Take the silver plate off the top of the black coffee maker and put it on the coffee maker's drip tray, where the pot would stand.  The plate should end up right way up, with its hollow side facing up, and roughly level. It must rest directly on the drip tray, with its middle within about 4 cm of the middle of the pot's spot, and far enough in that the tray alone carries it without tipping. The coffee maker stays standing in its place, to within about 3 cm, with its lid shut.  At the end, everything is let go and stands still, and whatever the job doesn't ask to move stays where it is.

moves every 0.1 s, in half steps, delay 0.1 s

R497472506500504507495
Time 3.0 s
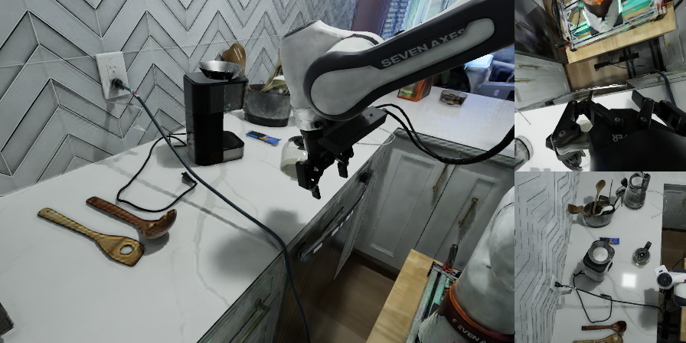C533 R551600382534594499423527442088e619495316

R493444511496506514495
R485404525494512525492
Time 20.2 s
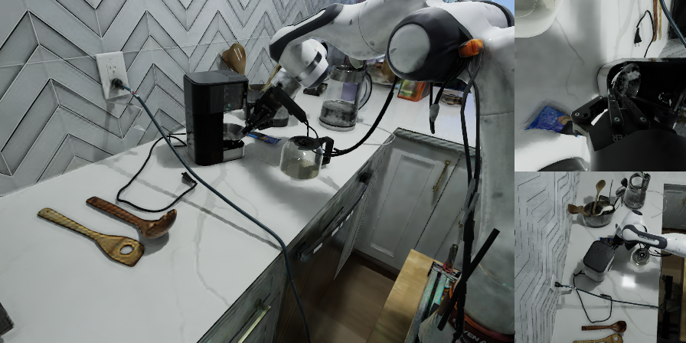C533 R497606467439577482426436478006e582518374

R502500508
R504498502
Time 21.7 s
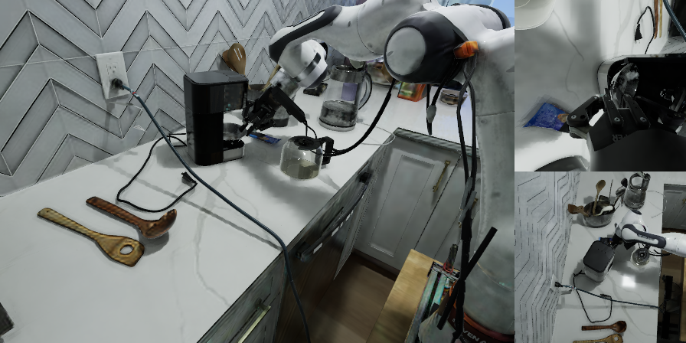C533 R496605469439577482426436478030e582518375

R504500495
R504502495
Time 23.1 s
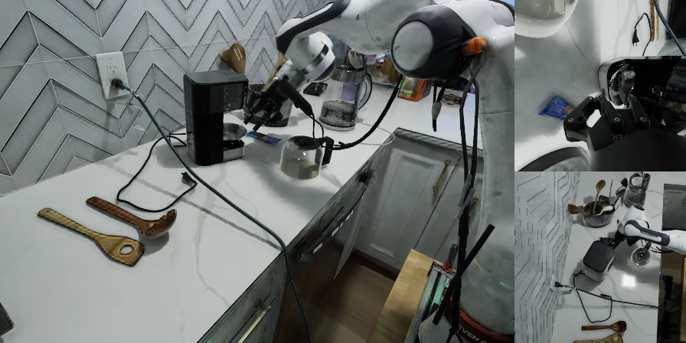C533 R503599470439577481426437477044e585516374

R557424518500502500508
R536448514500500500507
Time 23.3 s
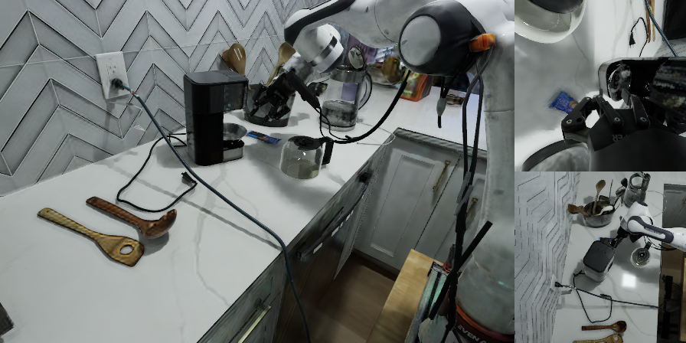C533 R508593471439577481426436478052e587514373

R515472510
R497492506
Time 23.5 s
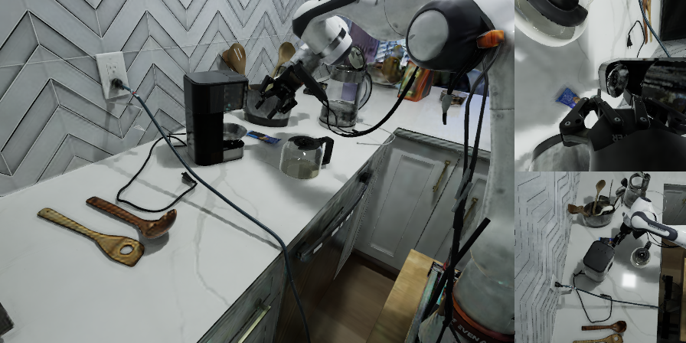C533 R512588471439577481426436478056e589512372

R490504506
R489506509
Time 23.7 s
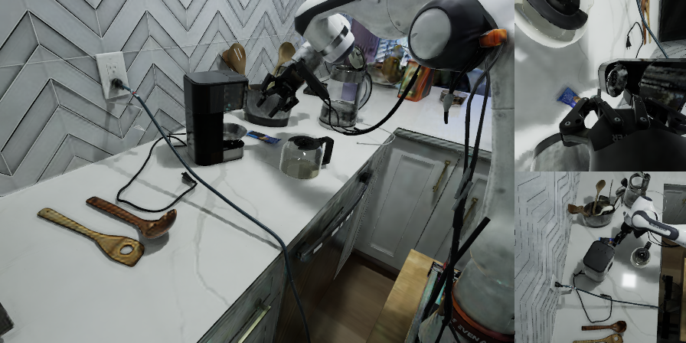C533 R512587471439577481427436478056e590512372

R489506509
R490504511
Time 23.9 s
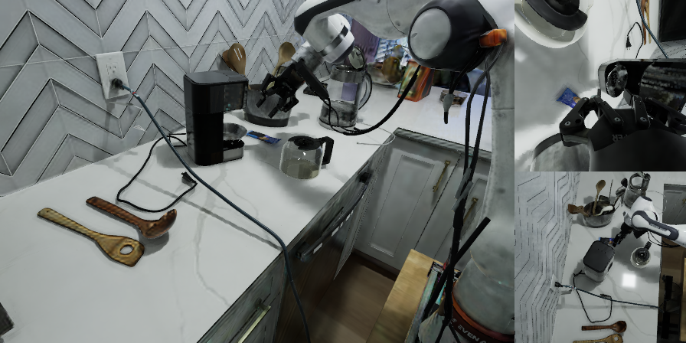C533 R512588471439577481426436478056e590512372

R492504510
R495502507
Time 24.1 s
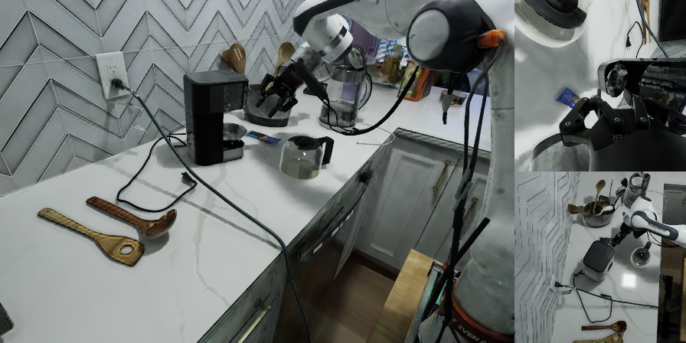C533 R511588471439577481426436478056e589512372

R499502505
hold
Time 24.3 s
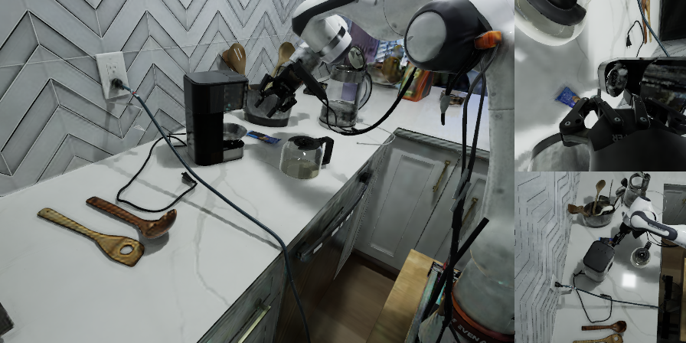C533 R511588472439577481426436478056e589513373

hold
hold
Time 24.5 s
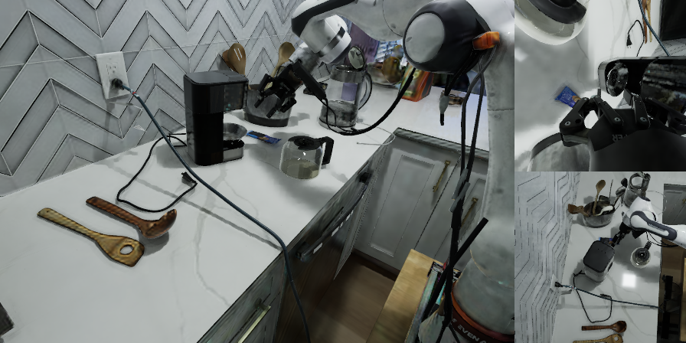C533 R510588472439577481426436478056e589513373

hold
hold
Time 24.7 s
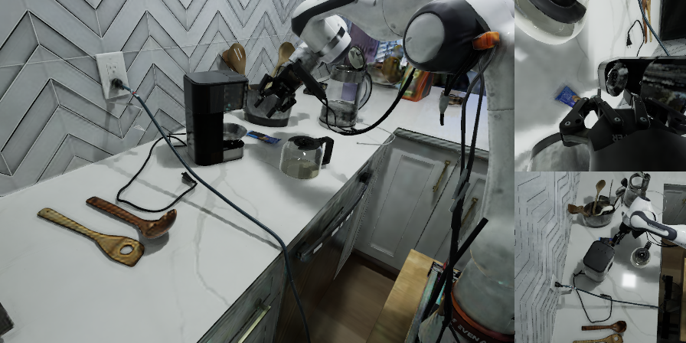C533 R510588472439577481426436478056e589513373

hold
hold
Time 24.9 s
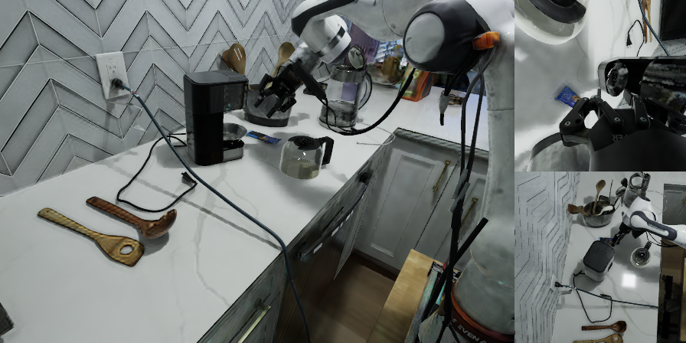C533 R510588472439577481426436478056e589513373

hold
hold
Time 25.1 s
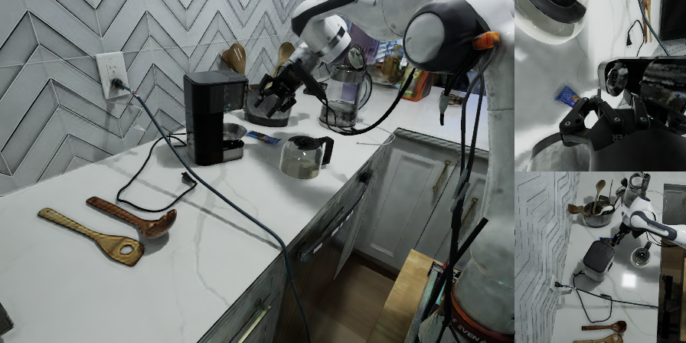C533 R510588472439577481426436478056e589513373

hold
hold
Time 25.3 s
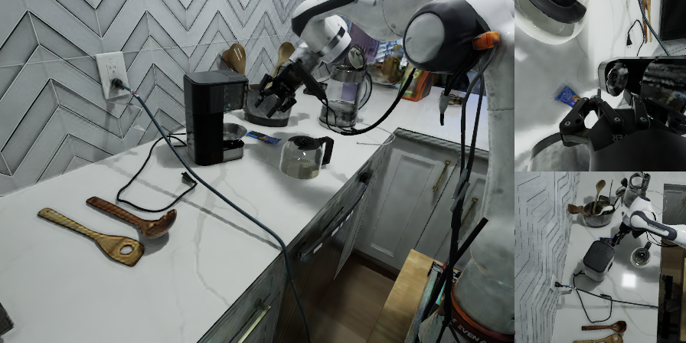C533 R511588472439577481426436478056e589513373

hold
hold
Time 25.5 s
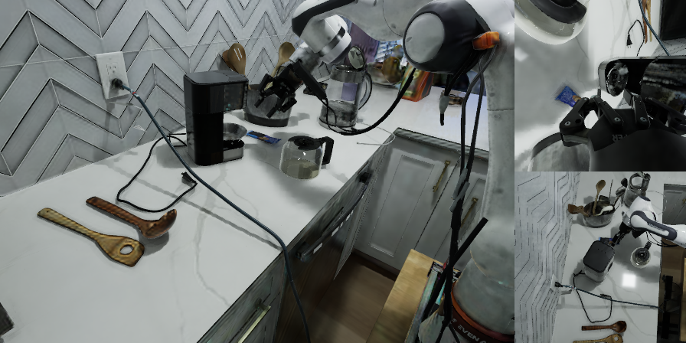C533 R511588472439577481426436478056e589513373

hold
hold
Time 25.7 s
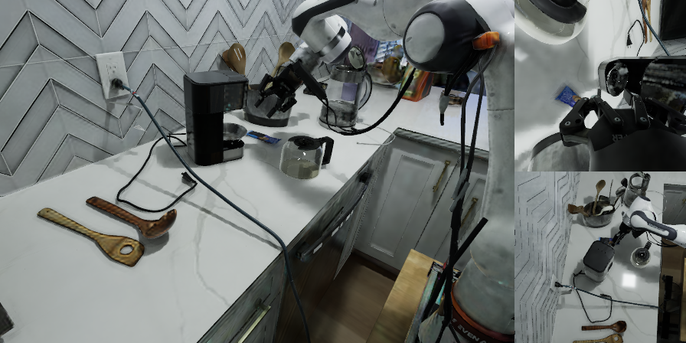C533 R511588472439577481426436478056e589513373

done
